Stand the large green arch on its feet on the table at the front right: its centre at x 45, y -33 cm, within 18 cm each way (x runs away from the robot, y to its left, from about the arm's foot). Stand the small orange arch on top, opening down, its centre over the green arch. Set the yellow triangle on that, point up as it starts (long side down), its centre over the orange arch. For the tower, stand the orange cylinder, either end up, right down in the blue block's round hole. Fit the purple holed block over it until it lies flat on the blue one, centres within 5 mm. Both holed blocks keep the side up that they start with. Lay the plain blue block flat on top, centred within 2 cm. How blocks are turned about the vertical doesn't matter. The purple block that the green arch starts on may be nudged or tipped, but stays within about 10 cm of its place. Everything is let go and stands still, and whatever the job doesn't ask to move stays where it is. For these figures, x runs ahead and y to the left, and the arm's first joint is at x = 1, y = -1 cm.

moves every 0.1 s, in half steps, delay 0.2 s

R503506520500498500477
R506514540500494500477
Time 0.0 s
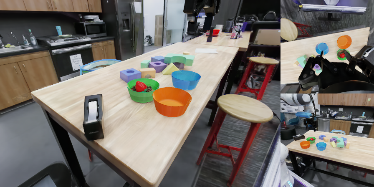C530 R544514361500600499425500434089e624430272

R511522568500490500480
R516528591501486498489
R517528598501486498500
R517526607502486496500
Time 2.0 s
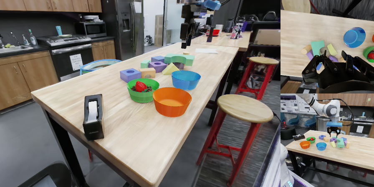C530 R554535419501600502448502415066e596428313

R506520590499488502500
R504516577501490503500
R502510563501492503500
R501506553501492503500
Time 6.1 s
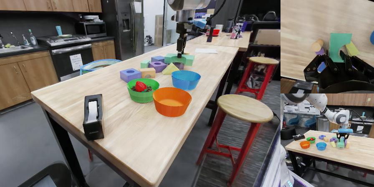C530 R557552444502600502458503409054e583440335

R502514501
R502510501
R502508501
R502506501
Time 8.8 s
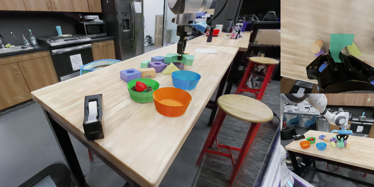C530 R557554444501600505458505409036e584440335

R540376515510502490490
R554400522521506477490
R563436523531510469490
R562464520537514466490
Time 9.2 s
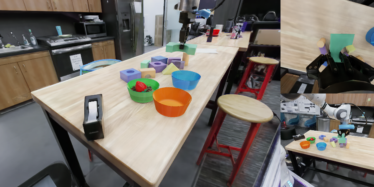C530 R559538446500600508458508410036e588436330

R562482520543514467490
R564490521545514468490
R570490522546514470490
R571488525548514471490
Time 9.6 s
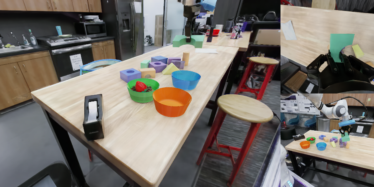C530 R569531450517595526457531415036e590433325

R572486526547514473490
R570484527547514473490
R567484527547512473490
R565482531548512474490
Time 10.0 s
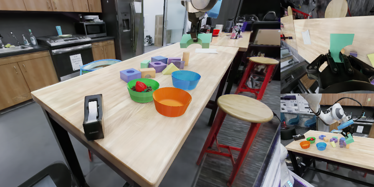C530 R581530455534583545459556428036e592432322

R564482533549512472490
R565480535549510472490
R564484537549512472490
R563488539549512469490
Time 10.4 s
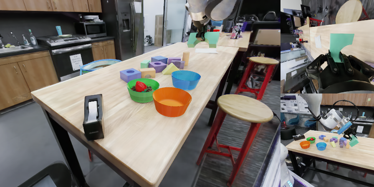C530 R592528458548565559465576445036e592432322

R556494540549514468490
R549500540552512467490
R543522542545510472490
R540544544537506477490
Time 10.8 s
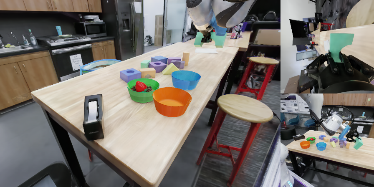C530 R603528461559544568474590464036e590433325

R528538540527502483490
R515546540521500486490
R501546539516498491490
R495546538514496492490
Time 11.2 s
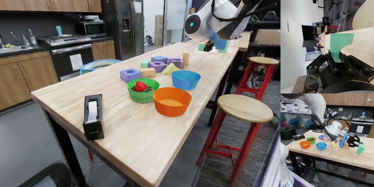C530 R610536462566530569481595477036e583438332

R493542537514496492490
R492528536513496493490
R490520535513496493490
R488512534512496495490
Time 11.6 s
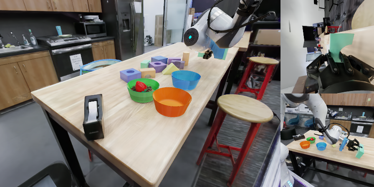C530 R611546463567528569482596479036e579443337

R488510534512494495490
R488506534512494495490
R489506533510494494490
R489506533510496494490
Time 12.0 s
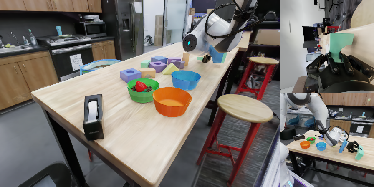C530 R611550463567527569482596479036e576446339

R489506533510496494490
R489504533511496497490
R490504531509496496490
R491502529509494496490
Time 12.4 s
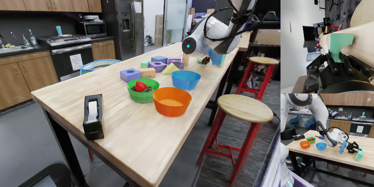C530 R611552464567526569483596480036e575448341

R492502527507494495490
R492502527507494495490
R492502527507494495490
R492502527507494495490
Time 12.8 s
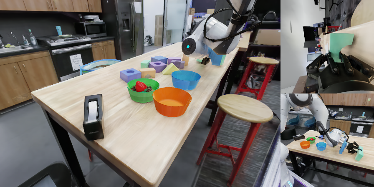C530 R611552464567526570483597481036e575448341

R491502525506496497490
R492502519
R494502511
R497502505
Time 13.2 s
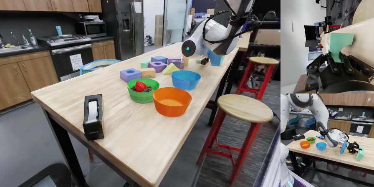C530 R610552466566523571485597483036e574450342

hold
hold
R500500496
R500500496
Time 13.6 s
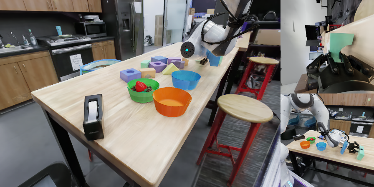C530 R610553468566522572485598484036e573451343

R500500496
R500500496
R500500496
R500500496
R500500496
R500500496499500502533
R500500496499500502533
R500500496499500502533
R502496496500500500525
R503492499500500500517
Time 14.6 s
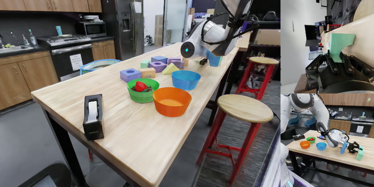C530 R609553468566523572485597483047e573451343

R503490499501500498508
R503490499
R503490499
R503490499
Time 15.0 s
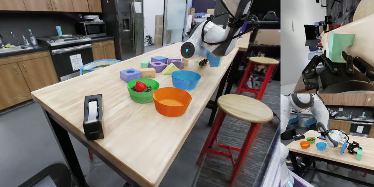C530 R609554467566523572485597483069e573451343

R503490499
R503492499
R502496496
hold
hold
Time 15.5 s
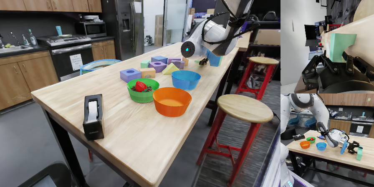C530 R610553468566523572485597483069e573450343

hold
hold
hold
hold
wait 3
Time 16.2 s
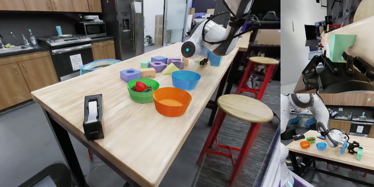C530 R610553467566522572485597483069e573450343

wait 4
R485494482
R466488466
R450480445
R440476431
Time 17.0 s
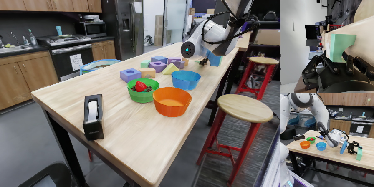C530 R609552466566522572486598483069e573450342

R442460434493500505500
R449444443487498507500
R444446449476494510500
R435454448468488512500
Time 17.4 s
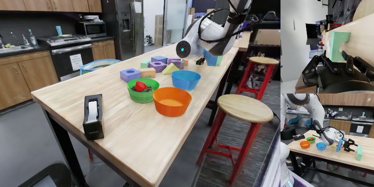C530 R600549459564522574487598483069e573445336

R441472454470488513500
R432488454467486514500
R426498453466484513500
R424504456467484514500
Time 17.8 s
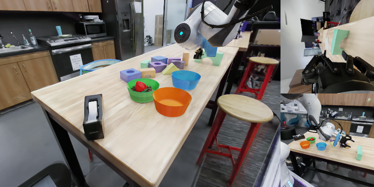C530 R591542453559532574486594470069e580437327

R417502455466482513500
R414502453463482514500
R425500462468484512500
R423498462467484514500
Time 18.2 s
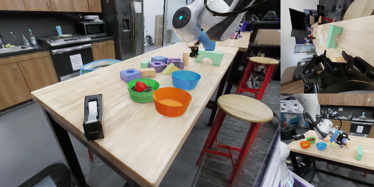C530 R580542447551547572485587454069e585433322

R419500460465482515500
R428500465470484513500
R423498465468482512500
R418498462467480514500
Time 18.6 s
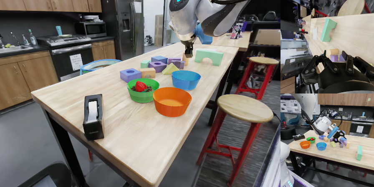C530 R569542441542561567486578438069e588431318

R426498469470482513500
R421496469470482513500
R416496466467482514500
R424496472470484513500
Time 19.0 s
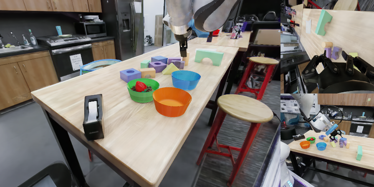C530 R558542435534573560489566426069e590430316

R417492473470482513500
R410490476469480515500
R419490486474482513500
R415488485473482512500
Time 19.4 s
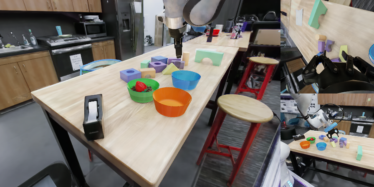C530 R548543428525584548494551414069e591429314

R410490481471482512500
R421490486474486511500
R415490485472486510500
R411494483467484510500
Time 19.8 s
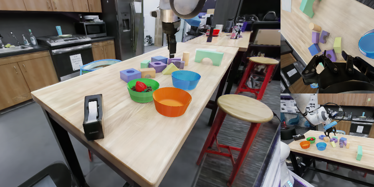C530 R537542422515592537500537407069e590429314

R417498489471486507500
R410500490470484509500
R406504490467482510500
R415506497470486509500
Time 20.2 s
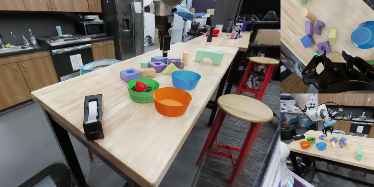C530 R527541415508597523508523403069e588430314

R421518503472488510500
R430528507475488509500
R436534508476490507500
R450528516483494507500
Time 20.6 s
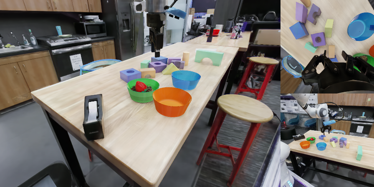C530 R517541410503600509516509402069e583432316

R461530522488498505500
R469528524493502505500
R473528524495504504500
R476526523497504505500
